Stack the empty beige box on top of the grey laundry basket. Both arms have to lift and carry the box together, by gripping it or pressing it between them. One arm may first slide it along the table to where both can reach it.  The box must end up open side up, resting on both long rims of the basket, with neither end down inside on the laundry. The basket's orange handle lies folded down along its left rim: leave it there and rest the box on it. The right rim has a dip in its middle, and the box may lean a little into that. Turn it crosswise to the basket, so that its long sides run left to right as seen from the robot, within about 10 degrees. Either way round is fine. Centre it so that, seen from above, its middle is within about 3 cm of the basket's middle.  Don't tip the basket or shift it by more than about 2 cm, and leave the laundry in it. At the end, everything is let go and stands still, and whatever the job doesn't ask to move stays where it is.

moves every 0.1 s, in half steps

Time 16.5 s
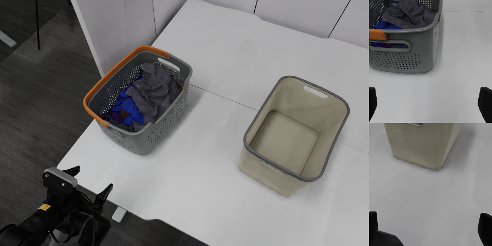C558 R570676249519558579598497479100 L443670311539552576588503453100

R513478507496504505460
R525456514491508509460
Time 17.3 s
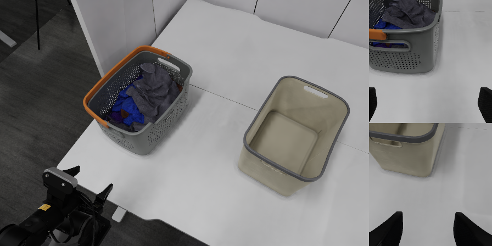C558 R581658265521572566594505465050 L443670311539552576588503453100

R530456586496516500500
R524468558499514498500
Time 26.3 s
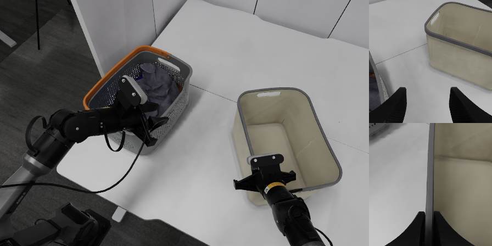C558 R554686328492571570599495516006 L489641344571554546554501416041

R489480474507484505494 L575502557503512496500
R489480474507486505494 L575502556502510495500
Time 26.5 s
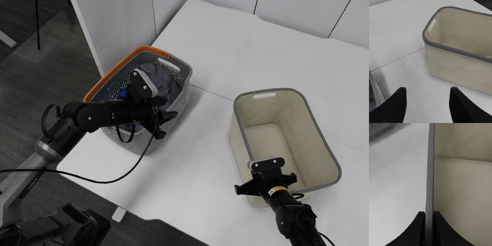C558 R554686325489570570598495521006 L494641348573553543551501414041

R490484473507486505494 L575508556500510496500
R489486470507486505494 L575514556500510496500
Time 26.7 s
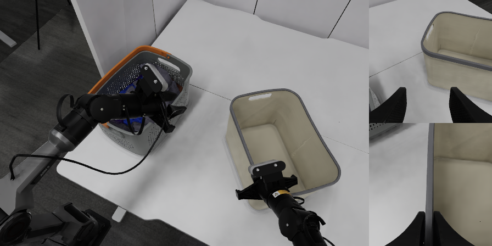C558 R553686323485570570597495525006 L500642353574553541549500413041

R490488469506488503494 L573516552500508496500
R491488471506490506494 L572522550501508497500
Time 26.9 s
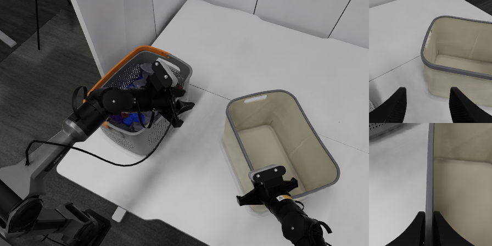C558 R552686320482569570595494530006 L505644357575553539546500411041

R492486472504490507494 L574526549501506497500
R493484474504492507494 L571528549501506497500
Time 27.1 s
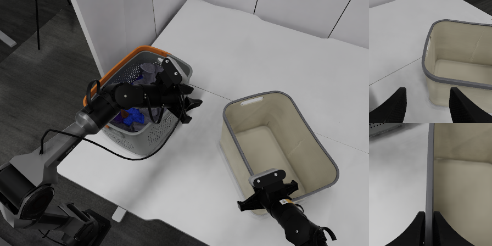C558 R552686318480569569594494533006 L509646360576553538545500411041

R492482484505496509494 L571534549501506497500
R492482493505500509494 L570538547501506497500
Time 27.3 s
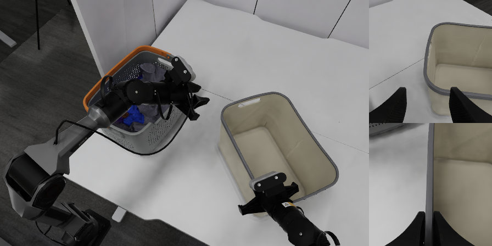C558 R552686316478569569593494536006 L516650365577553536543499410041

R494482501505502509494 L568540543501506497500
R495480503503504510494 L567544541
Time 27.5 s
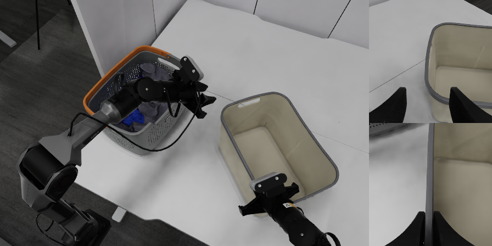C558 R552686316478569569593494536006 L521654368577553535542499409041

R495482503502504508494 L566546540
R493482504502504508494 L565548538501504497500
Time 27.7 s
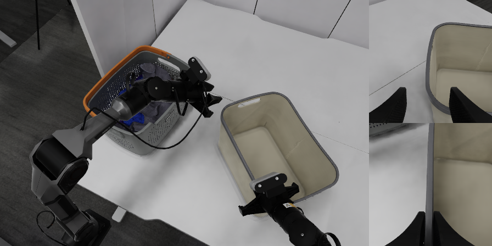C558 R552686316478569569593494536006 L526658372578553534541499409041

R493484504502504508494 L559548535
R496484505504504507494 L552546529
